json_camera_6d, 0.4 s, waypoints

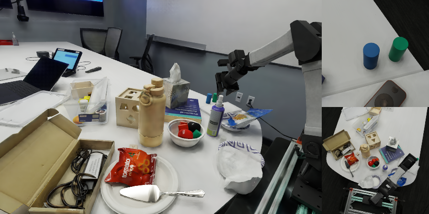R 332 -67 920, -15 30 94, 98 -9 18, 52. Camera 429, 7 -90 -44
{"arm": {"position": [0.332, -0.067, 0.920], "rotation": [-0.136, -0.951, 0.277, 0.980, -0.087, 0.181], "gripper": 0.052}}

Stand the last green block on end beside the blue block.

{"arm": {"position": [0.330, -0.054, 0.819], "rotation": [-0.200, -0.954, 0.224, 0.939, -0.121, 0.322], "gripper": 0.052}}
